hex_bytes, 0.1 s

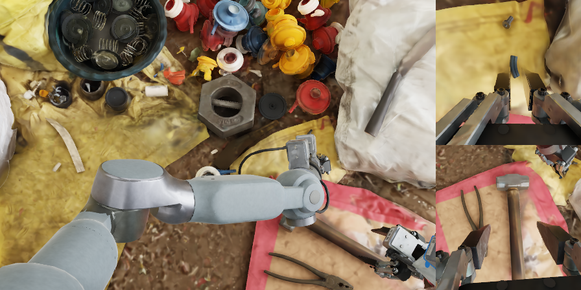R 307 1037 75, -45 85 27, 51 0 86, 59. L 240 1197 301, 30 84 46, 94 -35 3, 14. Camera 1222, 0 96 27, 100 0 0

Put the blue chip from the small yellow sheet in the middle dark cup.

8008008008008008006978027FE808800800800DF1
